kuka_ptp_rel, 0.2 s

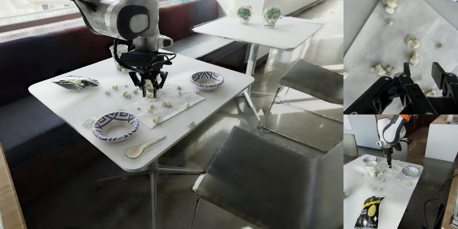R joints -4 32 12 -114 -10 144 -26, 599 80 62, -1 0 -100, -64 77 1, 37. Camera 218 -531 473, 51 64 -58, 78 -63 -2

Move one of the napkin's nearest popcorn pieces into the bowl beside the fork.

PTP_REL {A1 0.34, A2 1.36, A3 -0.59, A4 -0.75, A5 -0.33, A6 2.17, A7 0.23}
GRIP(36.1)
